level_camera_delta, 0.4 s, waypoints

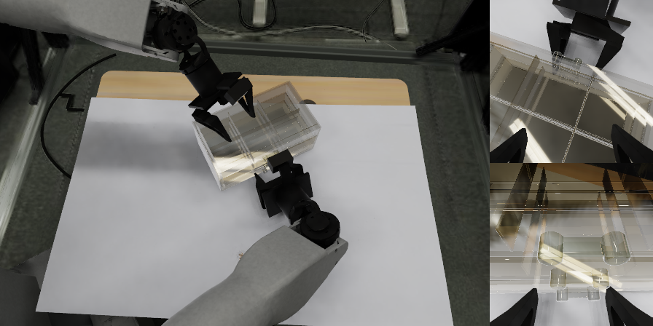R 43 704 284, -38 51 78, 90 0 44, 57. L -22 609 350, 51 74 -45, -68 2 -74, 71. Camera 726, -1 92 40, 100 2 0

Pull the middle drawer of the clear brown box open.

R503477498501501500501 L498502500502500505501
